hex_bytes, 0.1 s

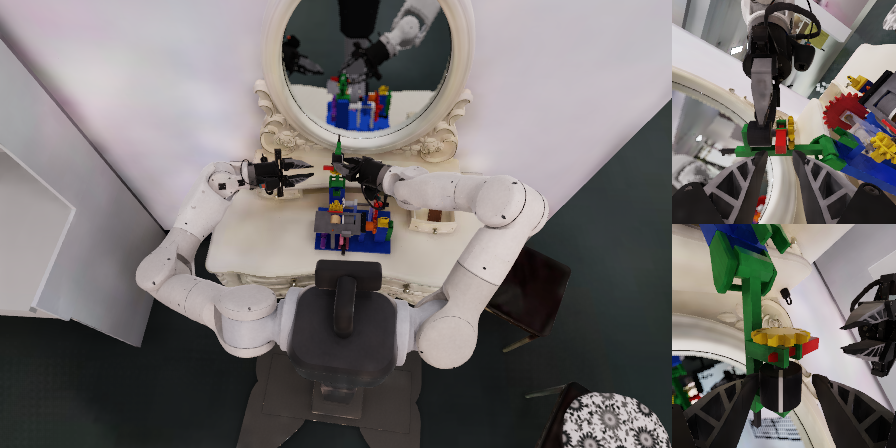R 23 949 717, -75 32 57, -66 -41 -63, 47. L -76 964 691, 97 15 20, -3 87 -50, 22. Camera 1242, 1 88 47, 100 -1 0

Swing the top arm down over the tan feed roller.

8037FC7E68008008006DA800800800800800800BBE
